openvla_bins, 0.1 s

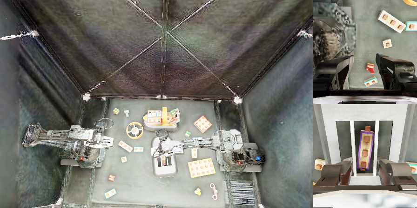R 45 317 1102, 1 45 89, -100 9 -4, 39. L -306 251 1024, 0 45 90, 100 3 -2, 41. Camera 1228, 0 -44 -90

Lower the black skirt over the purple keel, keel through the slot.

128 128 131 128 129 130 0 128 128 128 128 128 128 200
